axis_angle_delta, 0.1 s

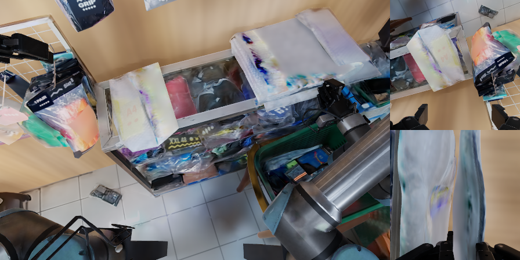R 594 -407 73, 95 31 -6, 4 6 100, 26. L 376 357 425, 48 -2 -88, 2 100 -2, 88. Camera 55 -3 776, 43 5 -90, 4 -100 -4

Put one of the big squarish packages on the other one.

right position: 0.3 -0.9 -0.5; rotation: -0.24 0.97 0.00 1.3; gripper: 0.0
